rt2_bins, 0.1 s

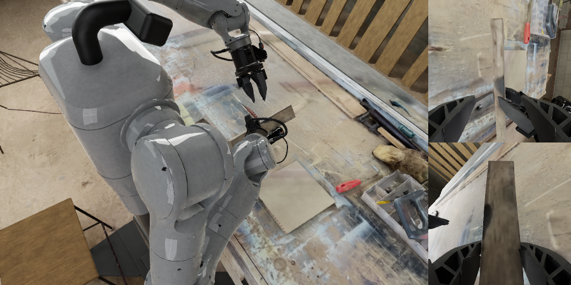R 366 -20 118, 65 51 -55, -1 -73 -69, 42. L 414 51 181, -6 -70 -71, -6 -71 71, 55. Camera -105 -416 840, 36 49 -79, 81 -59 1

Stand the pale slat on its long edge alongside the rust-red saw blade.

0 128 128 129 128 128 126 255 128 127 128 128 128 128 76
